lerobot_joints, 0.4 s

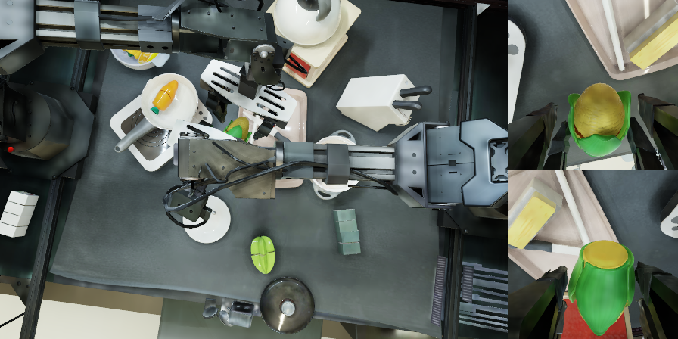R joints 5 46 -48 -13 99 -66, 3 62 124, 25 -10 -96, 34 94 -1, 47. L joints 12 22 -7 -12 84 -57, 38 51 132, -24 11 -96, -33 -94 -2, 57. Camera -109 7 709, 12 1 -99, 13 -99 0
{"right_j1.pos": 5.2, "right_j2.pos": 45.8, "right_j3.pos": -48.4, "right_j4.pos": -13.3, "right_j5.pos": 98.6, "right_j6.pos": -65.6, "right_grip.pos": 81, "left_j1.pos": 12.2, "left_j2.pos": 21.9, "left_j3.pos": -7.5, "left_j4.pos": -12.4, "left_j5.pos": 84.4, "left_j6.pos": -57.5, "left_grip.pos": 98}

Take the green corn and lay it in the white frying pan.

{"right_j1.pos": 5.2, "right_j2.pos": 45.8, "right_j3.pos": -48.4, "right_j4.pos": -13.3, "right_j5.pos": 98.6, "right_j6.pos": -65.6, "right_grip.pos": 70, "left_j1.pos": 12.2, "left_j2.pos": 21.9, "left_j3.pos": -7.4, "left_j4.pos": -12.4, "left_j5.pos": 84.4, "left_j6.pos": -57.4, "left_grip.pos": 87}
